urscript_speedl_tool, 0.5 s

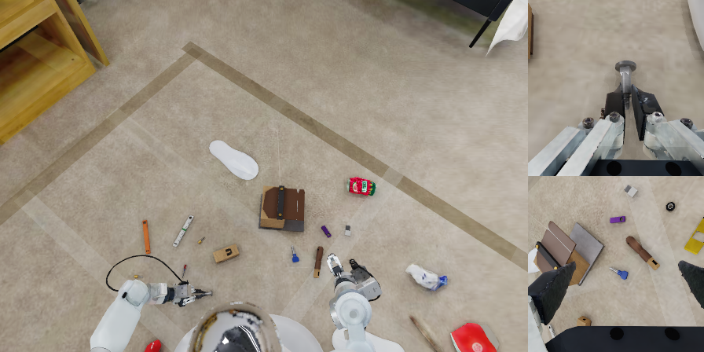R 279 1248 244, 8 82 57, 49 46 -74, 95. L -209 1503 181, 77 64 8, 12 -1 -99, 9. Camera 1531, 2 90 43, 100 -2 0

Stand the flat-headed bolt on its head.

speedl(in_tool([0.000, 0.000, 0.000, 0.00, 0.00, 0.00]), a=5) # right
rq_move(0) # right
speedl(in_tool([0.125, -0.051, -0.020, 0.01, -0.48, 0.43]), a=5) # left
rq_move(255) # left
